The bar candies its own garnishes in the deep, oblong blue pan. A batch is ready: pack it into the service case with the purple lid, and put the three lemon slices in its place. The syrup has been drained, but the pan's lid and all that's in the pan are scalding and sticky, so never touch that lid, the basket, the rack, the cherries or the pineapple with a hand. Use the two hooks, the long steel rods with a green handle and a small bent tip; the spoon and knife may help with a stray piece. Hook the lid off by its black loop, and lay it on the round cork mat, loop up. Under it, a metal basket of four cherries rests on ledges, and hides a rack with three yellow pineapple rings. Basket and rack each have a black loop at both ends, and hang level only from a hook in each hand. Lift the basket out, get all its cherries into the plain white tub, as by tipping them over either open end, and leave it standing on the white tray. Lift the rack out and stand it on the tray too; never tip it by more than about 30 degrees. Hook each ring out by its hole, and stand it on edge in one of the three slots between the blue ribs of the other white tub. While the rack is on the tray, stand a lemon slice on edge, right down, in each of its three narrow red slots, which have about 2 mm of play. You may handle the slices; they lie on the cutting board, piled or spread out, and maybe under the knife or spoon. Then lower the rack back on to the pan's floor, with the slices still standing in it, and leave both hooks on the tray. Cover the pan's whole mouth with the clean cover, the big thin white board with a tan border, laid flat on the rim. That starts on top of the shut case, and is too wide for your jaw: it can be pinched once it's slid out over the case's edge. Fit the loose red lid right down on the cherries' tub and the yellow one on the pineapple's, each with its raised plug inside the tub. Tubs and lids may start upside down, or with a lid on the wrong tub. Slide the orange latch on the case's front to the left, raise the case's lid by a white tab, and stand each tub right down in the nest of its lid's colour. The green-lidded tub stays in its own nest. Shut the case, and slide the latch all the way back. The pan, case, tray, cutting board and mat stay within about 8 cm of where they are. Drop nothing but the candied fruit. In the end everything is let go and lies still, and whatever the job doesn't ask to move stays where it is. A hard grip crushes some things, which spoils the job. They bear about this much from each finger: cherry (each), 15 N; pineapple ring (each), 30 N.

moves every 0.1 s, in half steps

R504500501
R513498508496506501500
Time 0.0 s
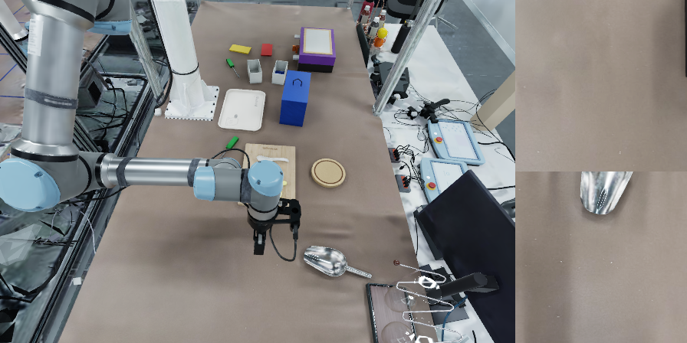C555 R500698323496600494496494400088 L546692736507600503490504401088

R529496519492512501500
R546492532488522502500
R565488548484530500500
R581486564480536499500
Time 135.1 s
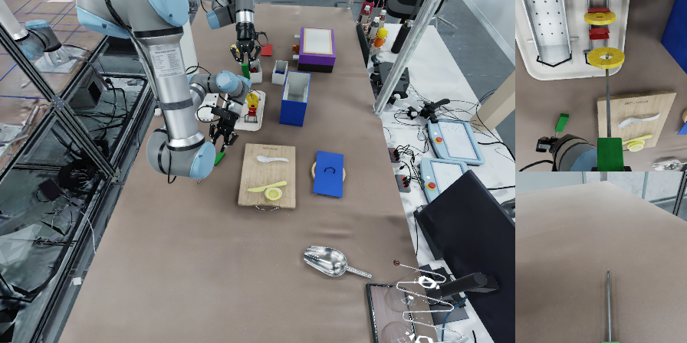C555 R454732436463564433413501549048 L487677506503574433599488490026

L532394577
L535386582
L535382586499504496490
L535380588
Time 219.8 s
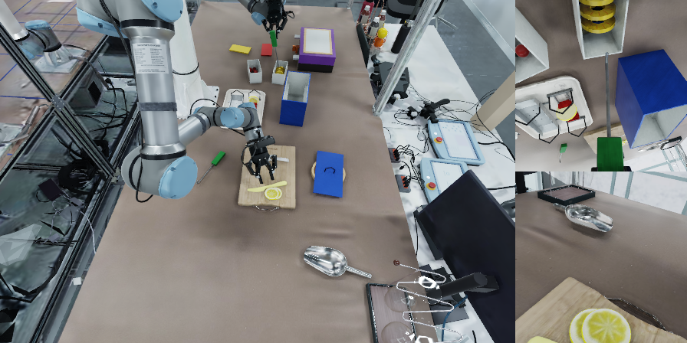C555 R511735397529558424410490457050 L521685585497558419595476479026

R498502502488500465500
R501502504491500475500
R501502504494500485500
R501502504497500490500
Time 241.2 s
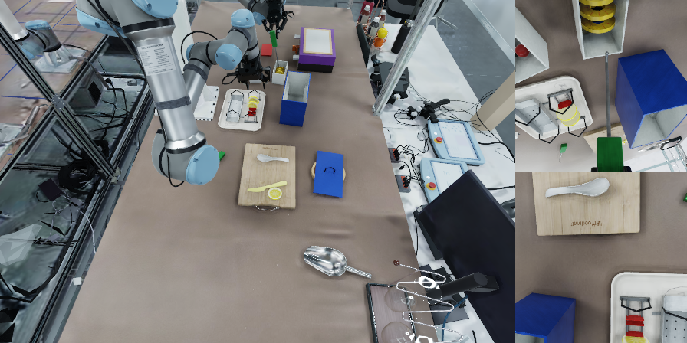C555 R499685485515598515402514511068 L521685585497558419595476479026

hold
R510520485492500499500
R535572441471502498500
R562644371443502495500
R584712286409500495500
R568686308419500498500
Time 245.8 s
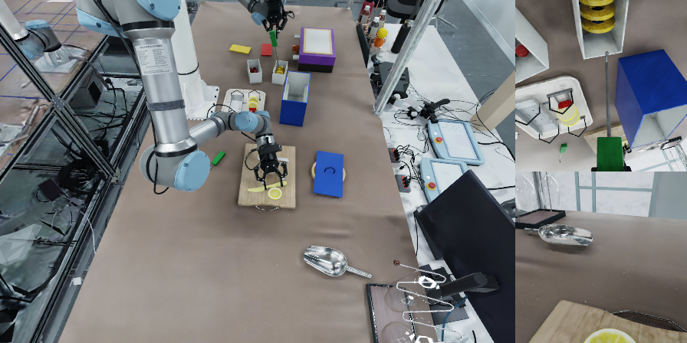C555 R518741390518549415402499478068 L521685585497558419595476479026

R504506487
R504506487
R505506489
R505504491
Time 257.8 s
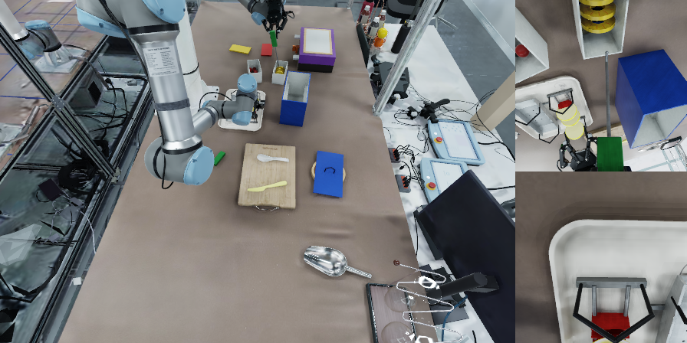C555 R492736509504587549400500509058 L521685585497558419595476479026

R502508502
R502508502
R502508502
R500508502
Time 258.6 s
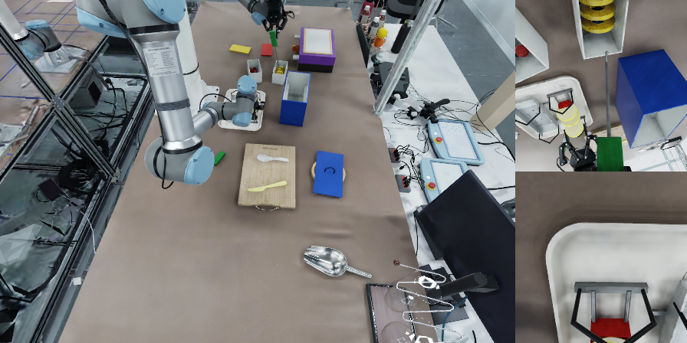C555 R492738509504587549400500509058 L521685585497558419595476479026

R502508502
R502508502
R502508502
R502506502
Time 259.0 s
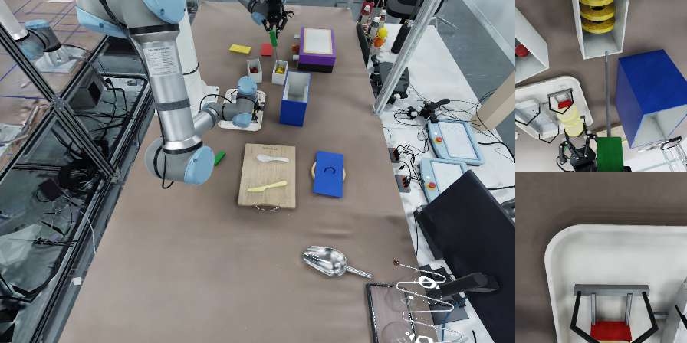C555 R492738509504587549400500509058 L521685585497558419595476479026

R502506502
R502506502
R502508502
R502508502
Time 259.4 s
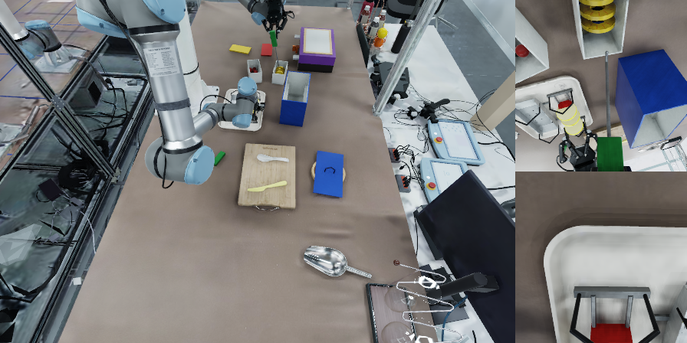C555 R492739509504587549400500509058 L521685585497558419595476479026

R502508502
R502508502
R500508502
R500508502
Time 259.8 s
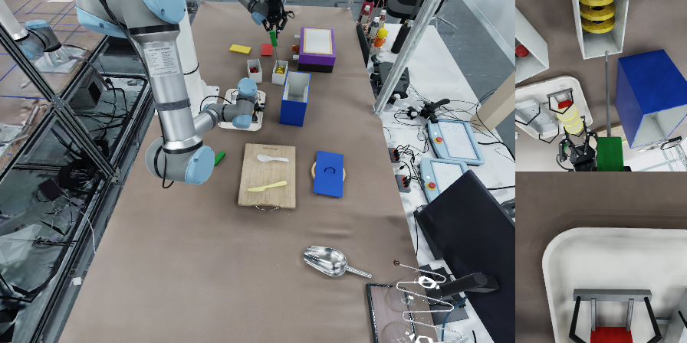C555 R492740508504587549400500509058 L521685585497558419595476479026

R500508502
R502508502
R502510502
R502510502
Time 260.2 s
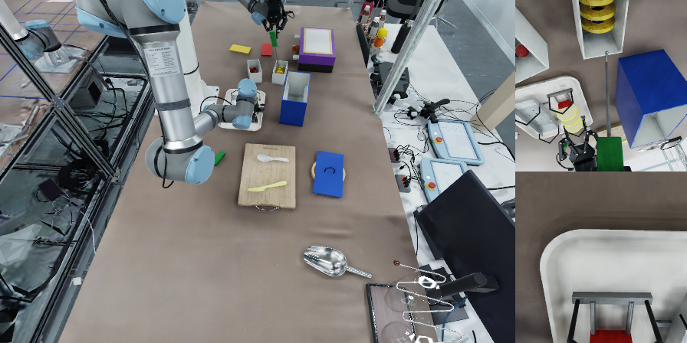C555 R492741508504587549400500509058 L521685585497558419595476479026

R502508502
R502504502
hold
hold
hold
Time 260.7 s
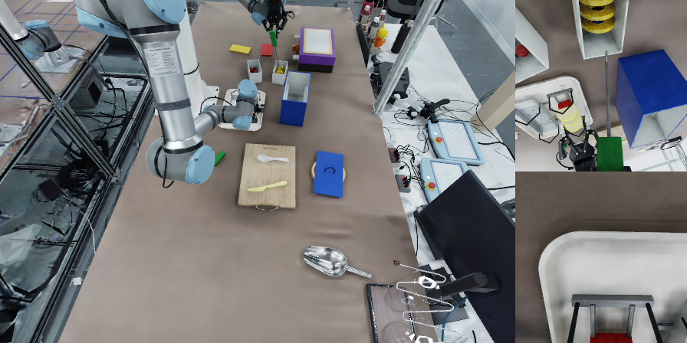C555 R492742508504587549400500509058 L521685585497558419595476479026

R502500502500500500514
R502500502500500500510
R502500502500500500510
R502500500500500500510
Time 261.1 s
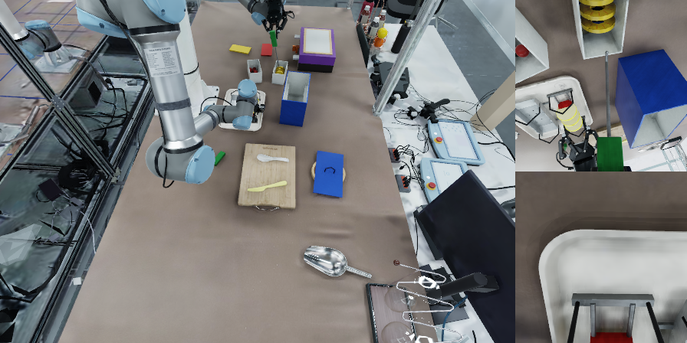C555 R492742509504587549400500509059 L521685585497558419595476479026

R500500500500500500510
hold
hold
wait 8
R500458482
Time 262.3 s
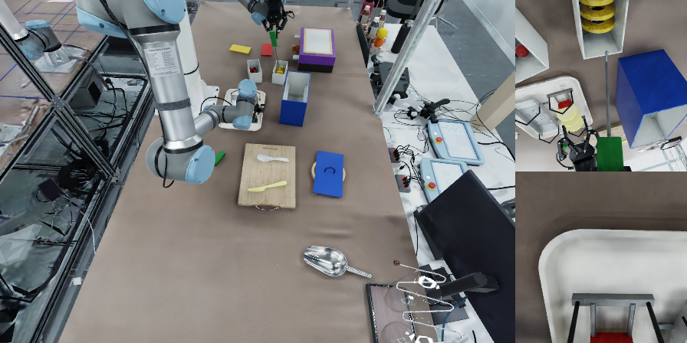C555 R492742509504587549400500509068 L521685585497558419595476479026

R498416466
R497384462
R497364462498502500500
R486360455490504503500
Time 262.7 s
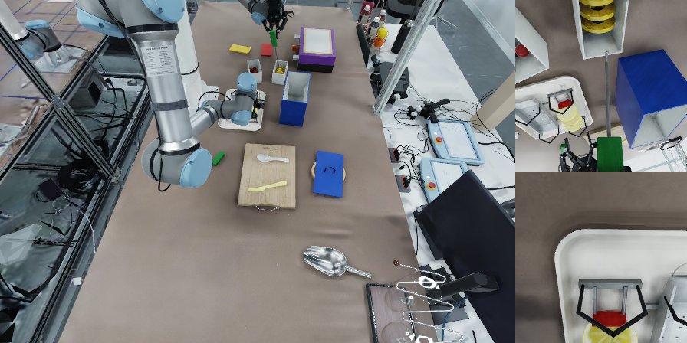C555 R492730505504587549400500509068 L521685585497558419595476479026

R477360446485506506500
R478394454485506506500
R484428466489504505500
R491460479492502503500
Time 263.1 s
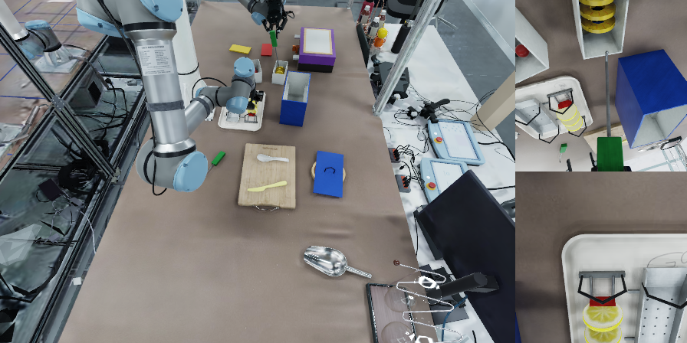C555 R490717500503590544401498511068 L521685585497558419595476479026

R497480488
R499490494
R499496496
hold
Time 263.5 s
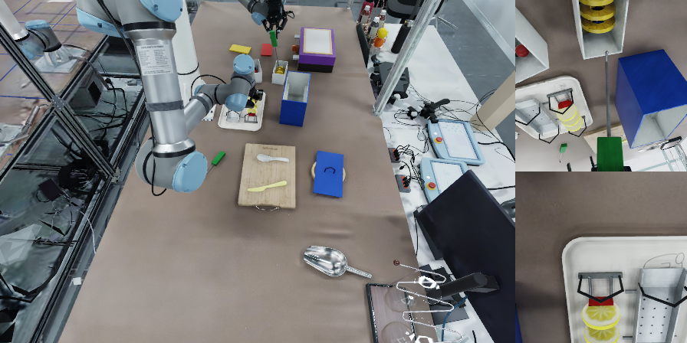C555 R489715499503590543401498512068 L521685585497558419595476479026

hold
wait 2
R500504498498500502500
R497514492494502503500
R494530481487506508500
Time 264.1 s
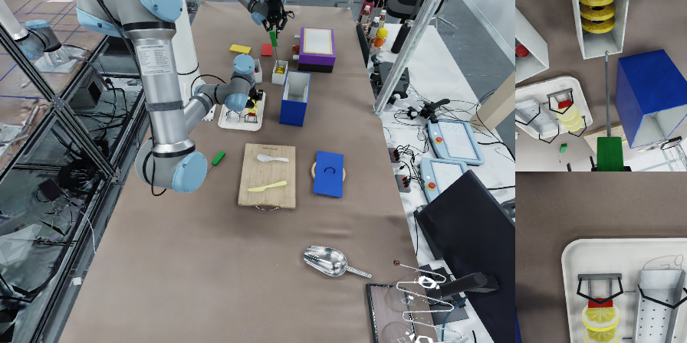C555 R489715498503591542401497512068 L521685585497558419595476479026

R488548469477510511500
R478568454468512514500
R468582440458516519500
R460592424448518523500
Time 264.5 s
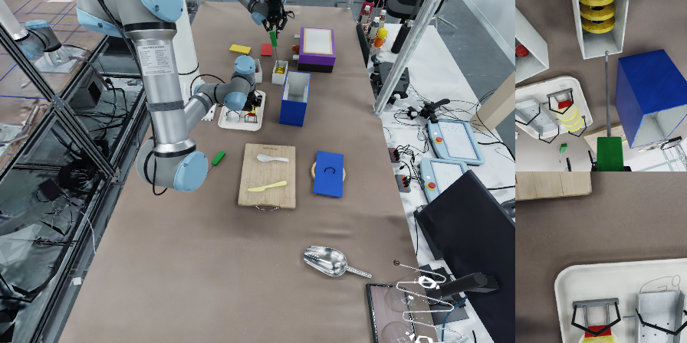C555 R488721494500595533401494516068 L521685585497558419595476479026

R450596408441520526500
R440596393435520526500
R430590378429520527500
R423578367425520526500
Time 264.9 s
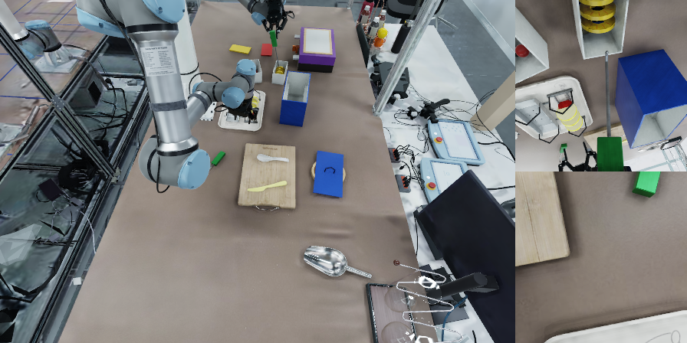C555 R480734480490599505405489528068 L521685585497558419595476479026

R416564359423520526500
R413548356420520524500
R411530356422518524500
R412512360424516522500
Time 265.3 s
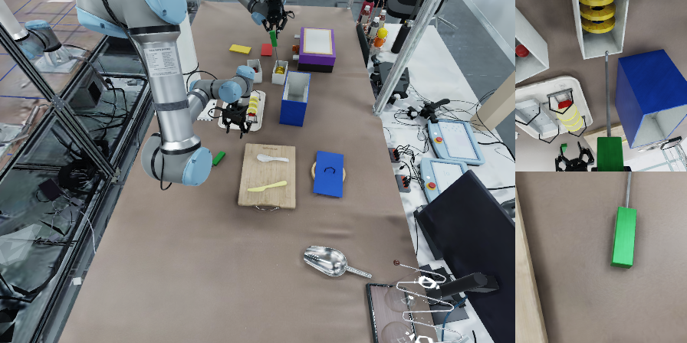C555 R472740465480595478408490538068 L521685585497558419595476479026

R414496366428514521500
R422484377432512519500
R430476392439510516500
R440472409447508513500
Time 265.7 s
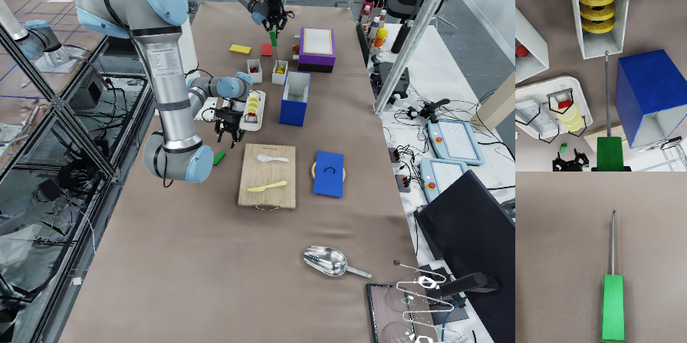C555 R461739447469581450412495546068 L521685585497558419595476479026

R451474428457506511500
R463478450469504508500
R476486469480502504500
R486492484488500503500
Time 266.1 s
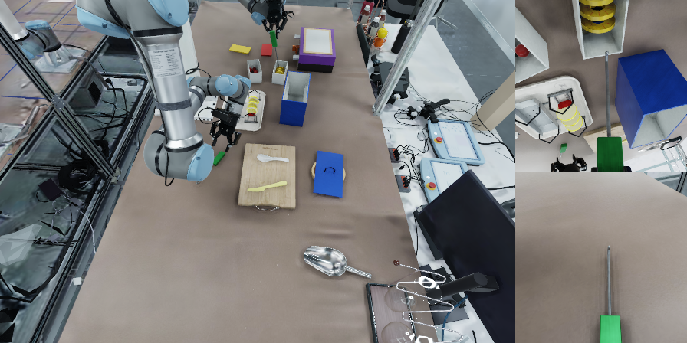C555 R456736440465572440413499549068 L521685585497558419595476479026

R493496493494500501500
hold
hold
hold
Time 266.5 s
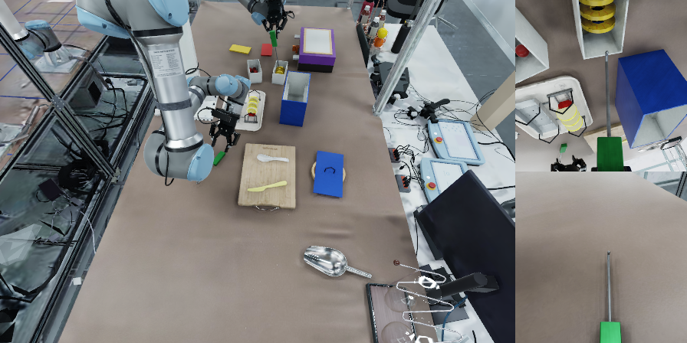C555 R455736439465571438413500549068 L521685585497558419595476479026

hold
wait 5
R499510496500500500480
R497518494500500500480
R497524492500500500480
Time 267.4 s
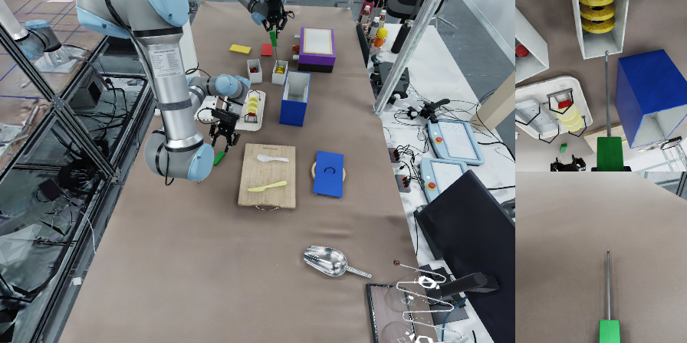C555 R455737439465571438413500549063 L521685585497558419595476479026

R495526491
R495526491500500500491
R495526491
R497522490
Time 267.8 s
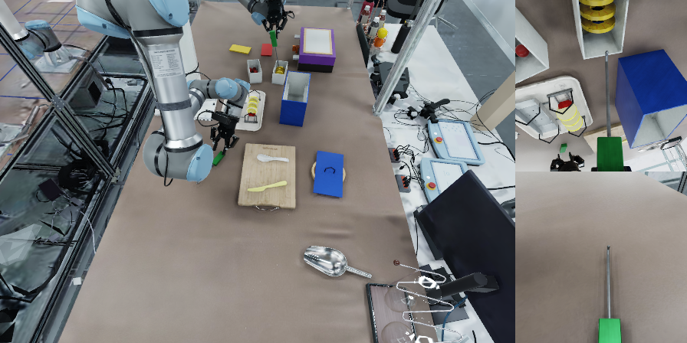C555 R455740438465571438413500549048 L521685585497558419595476479026

R497520492
R497518492
R497516492
R497516492
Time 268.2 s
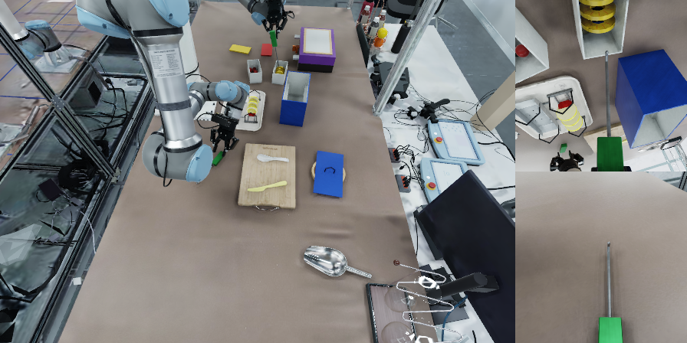C555 R454742438465571438413500549048 L521685585497558419595476479026

R497514492
R497514494
R497512494
R497512494
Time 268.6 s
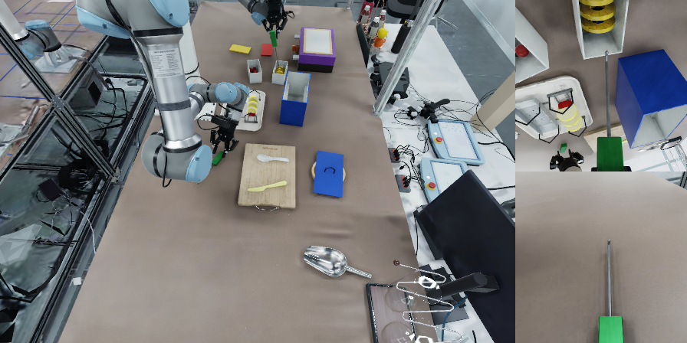C555 R454744437465571438413500549048 L521685585497558419595476479026

R497510494
R497510494
R497508494
R498508496
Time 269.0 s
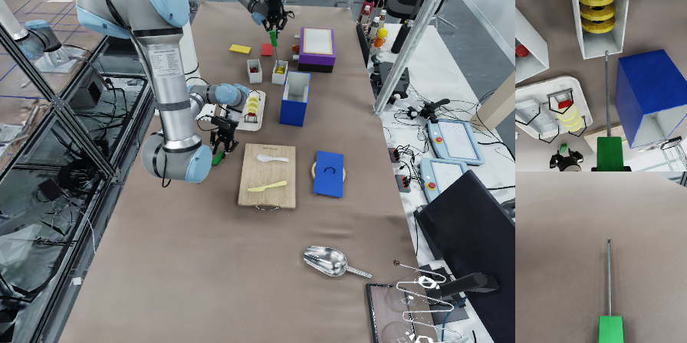C555 R454745437465571438413500549048 L521685585497558419595476479026

R498508496
R499508496
R499508494
R499508494
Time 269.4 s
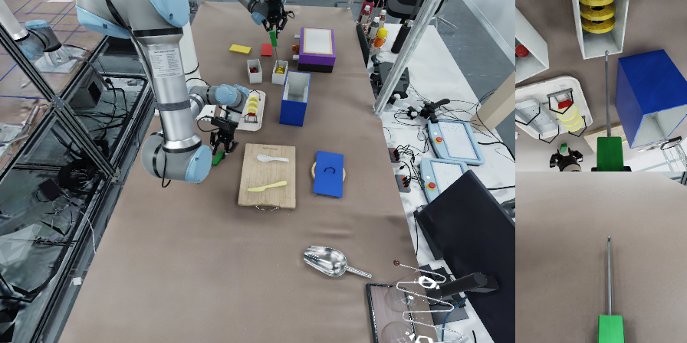C555 R454745437465571438413500549048 L521685585497558419595476479026

R497508494
R498508496
R498506496
R499504496
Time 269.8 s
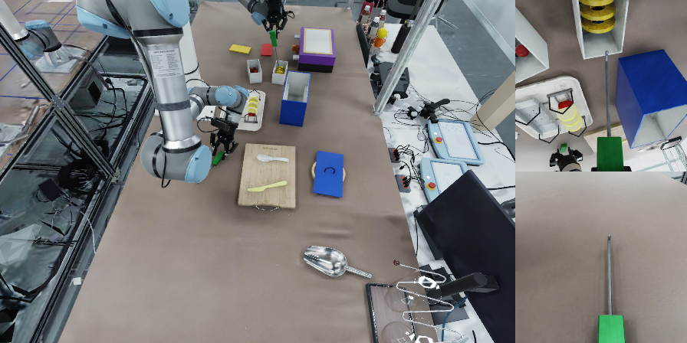C555 R454746436465571438413500549048 L521685585497558419595476479026

R499504496
hold
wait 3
R500500498500500500460
R500500500500500500460
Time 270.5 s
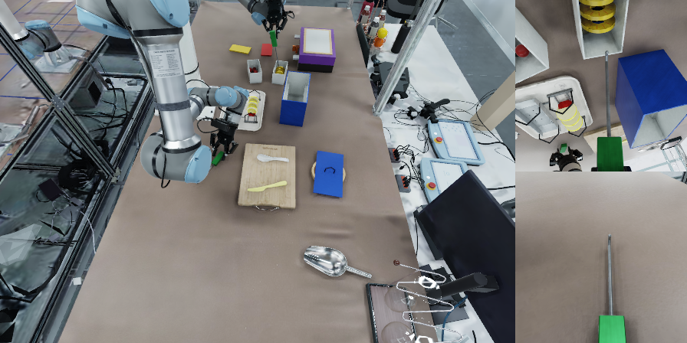C555 R454747436465571438413500549048 L521685585497558419595476479026

R500500500500500500460
hold
R500498500500500500464
R500498500500500500474
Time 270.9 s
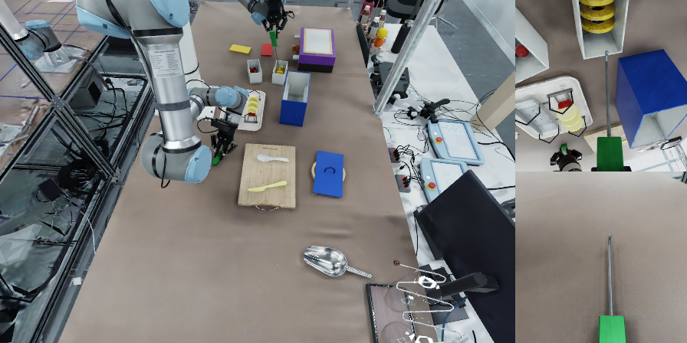C555 R454747436465571438413500549027 L521685585497558419595476479026

R500498500500500500474
R500498500500500500474
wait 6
R500464502
R502426504
R510396519510498497490
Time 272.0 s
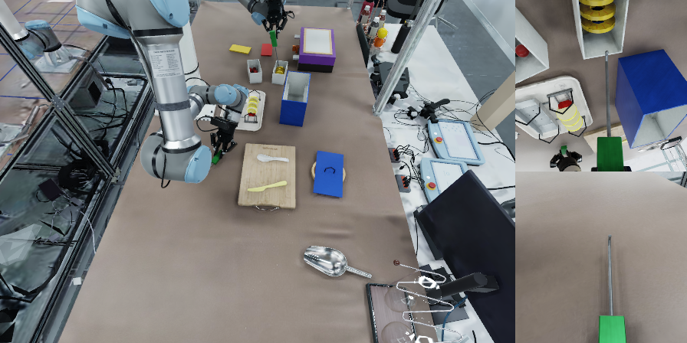C555 R453745436465571438413500549027 L521685585497558419595476479026

R518378532517496494490
R527372553527494491490
R535370568534492486490
R540368580540490483490
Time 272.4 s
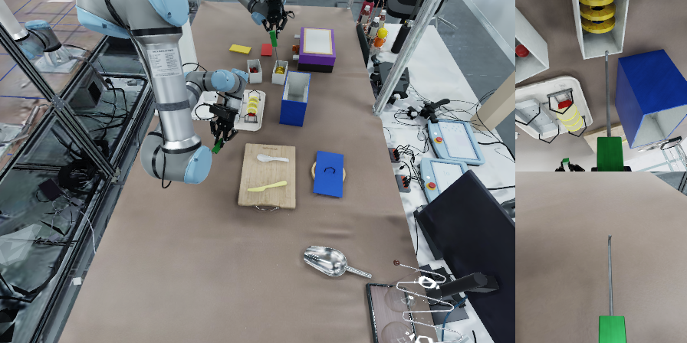C555 R456728442469578445411498547027 L521685585497558419595476479026

R543368587542488483490
R535398568534492486490
R524430547523494491490
R513460527513496494490
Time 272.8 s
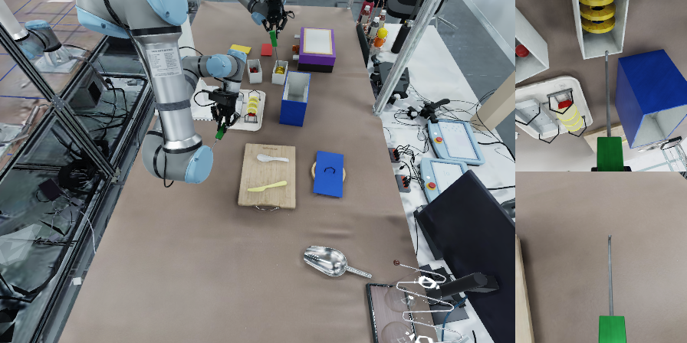C555 R460715450476586456410497543027 L521685585497558419595476479026

R508480513508498497490
R505490507
R502494504
R502498504
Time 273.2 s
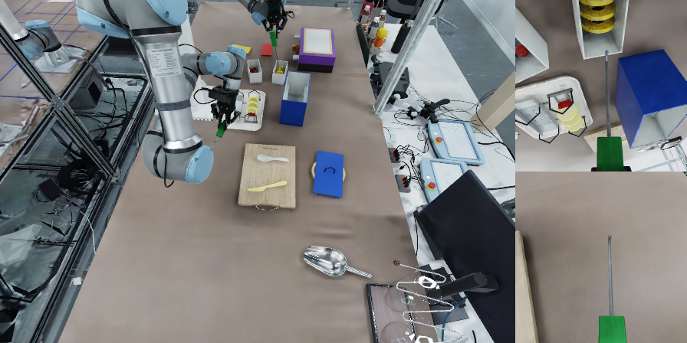C555 R461714451477588457409497542027 L521685585497558419595476479026

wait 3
R504500503
R510504513506498497490
R517506526513496494490
R528510545521494489490
R540512561530492486490
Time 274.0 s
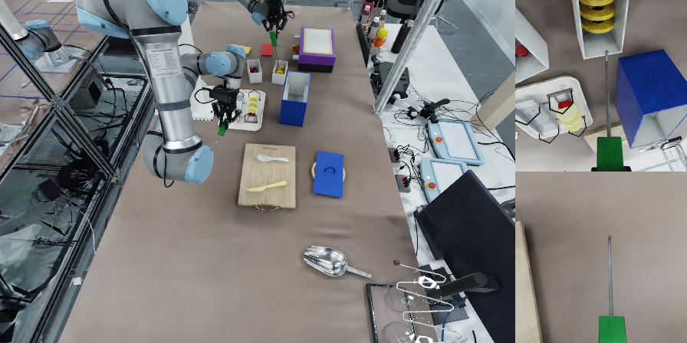C555 R463714455480590462409497541027 L521685585497558419595476479026

R548510581538490481490
R557504598548488478490
R564496611553488475490
R568482622559486472490
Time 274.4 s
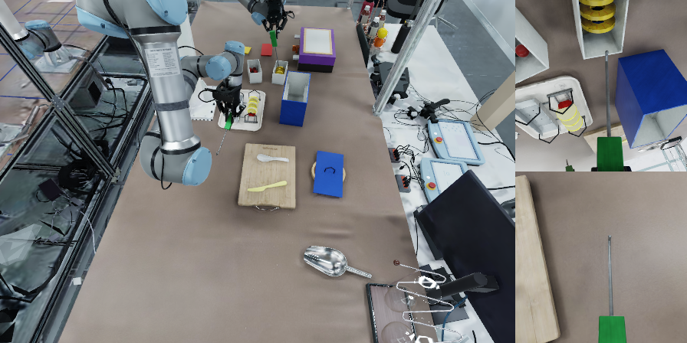C555 R469715466489597478407497536027 L521685585497558419595476479026

R571468630565486470490
R570452636568486467490
R568436637570486465490
R563418633572486465490
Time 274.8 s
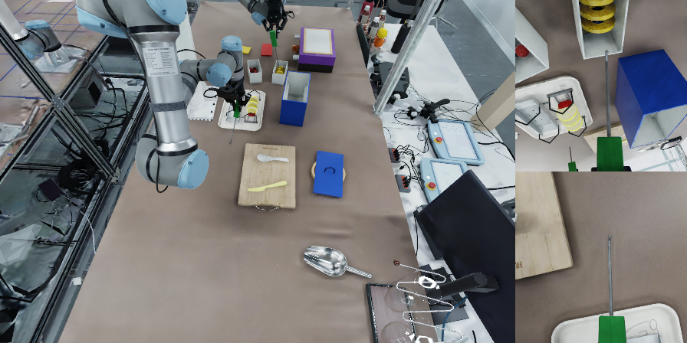C555 R478710482503600506405501530027 L521685585497558419595476479026

R556404628570486465490
R551392619570486465490
R544384605566488467490
R536380592563488470490
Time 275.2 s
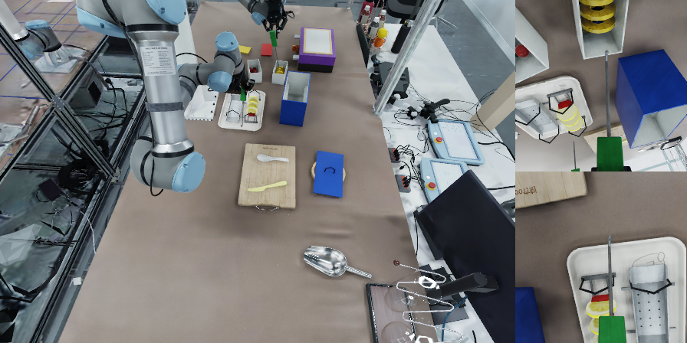C555 R484700496514594532403506526027 L521685585497558419595476479026

R528382577559490472490
R522388564553490475490
R516400550546492478490
R511416537536494483490
